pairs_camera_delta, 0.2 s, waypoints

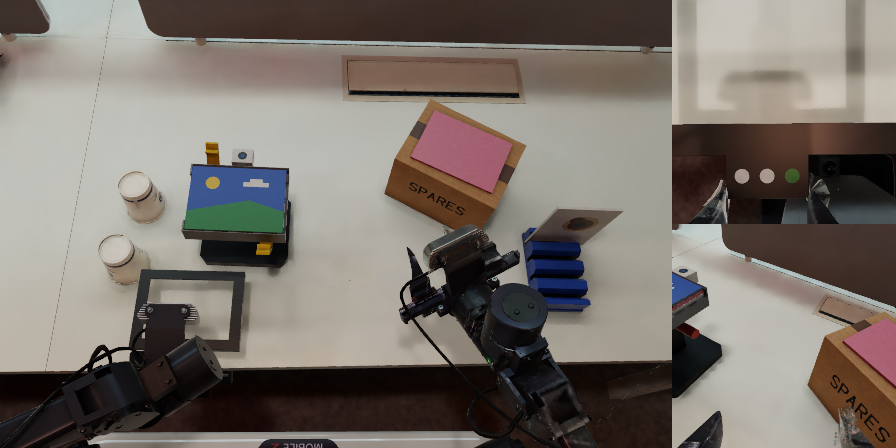R 131 30 769, -40 -66 63, 89 -44 10, 57. L -231 207 837, -5 1 100, 100 4 5, 40. Camera 957, 6 -41 -91

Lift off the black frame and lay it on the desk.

R: position x=-15 y=+7 z=-14 rotation rx=+2.4 ry=-8.2 rz=+1.2 grip=+1 | L: position x=+4 y=+4 z=+33 rotation rx=+0.8 ry=-0.2 rz=+0.5 grip=-40
